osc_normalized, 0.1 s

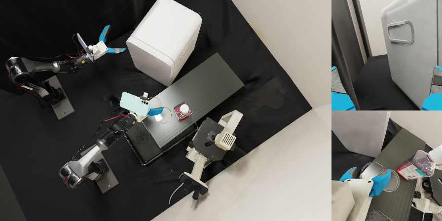R 467 -153 194, 70 16 -70, 44 -86 25, 117. L 516 264 240, 100 0 2, 0 -98 -17, 141. Camera 399 -381 1291, 9 14 -99, 83 -56 0

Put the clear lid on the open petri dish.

[0.002, -0.003, -0.002, 0.000, 0.000, 0.000, -0.65, 0.000, 0.000, 0.000, 0.000, 0.000, 0.000, -1.00]
